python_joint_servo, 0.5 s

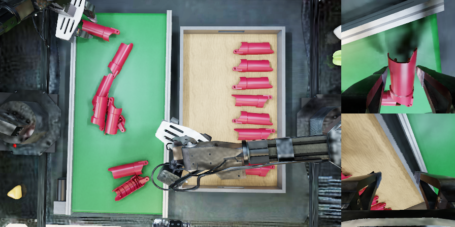R joints 7 17 -6 -11 77 -53, -15 -24 138, 19 3 -98, 45 88 11, 58. L joints 62 6 26 -11 55 -96, 289 263 69, -4 -16 -99, 96 -29 1, 37. Camera 10 -1 885, 3 3 -100, 2 -100 -3
right.servo_j([0.114, 0.303, -0.105, -0.192, 1.348, -0.918])
right.gripper.move(0.058)
left.servo_j([1.085, 0.107, 0.458, -0.190, 0.964, -1.682])
left.gripper.move(0.037)

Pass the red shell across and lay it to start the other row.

right.servo_j([0.066, 0.320, -0.186, -0.260, 1.307, -1.143])
right.gripper.move(0.059)
left.servo_j([0.941, 0.142, 0.249, -0.145, 1.178, -1.626])
left.gripper.move(0.000)
